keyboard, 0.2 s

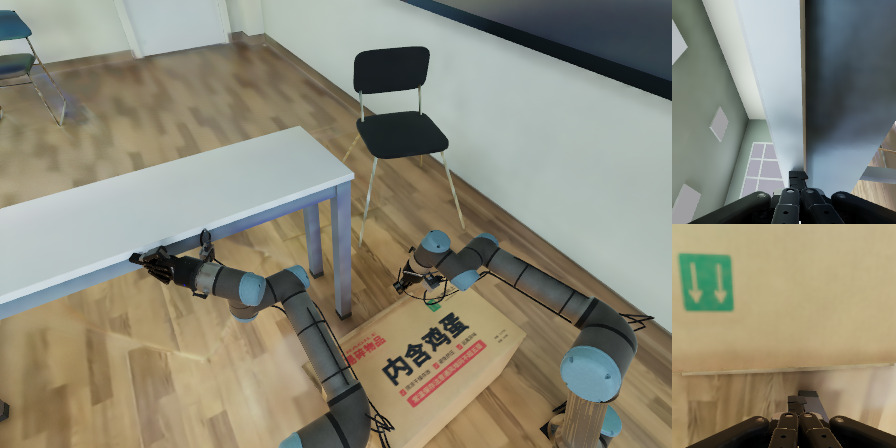R 230 1107 816, -24 96 12, -79 -12 -60, 0. L -493 698 611, -97 -14 20, -14 99 3, 0. Camera 1442, 0 69 72, 100 0 0

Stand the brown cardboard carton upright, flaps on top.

R> d9 r1 w6 k1 j1 L> d1 s2
